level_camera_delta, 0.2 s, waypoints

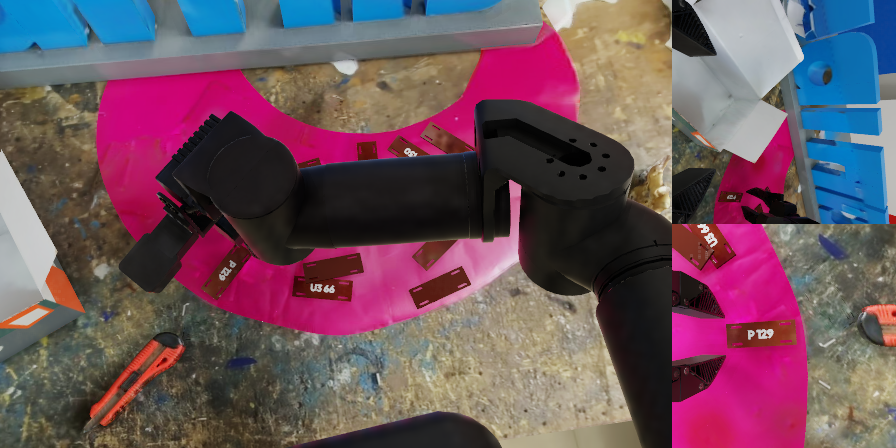R -151 823 228, 0 100 0, -78 0 63, 38. L -480 554 47, 20 58 79, 97 -1 -24, 103. Camera 850, -3 96 29, 100 4 0

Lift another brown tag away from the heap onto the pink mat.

R498484499498519503501
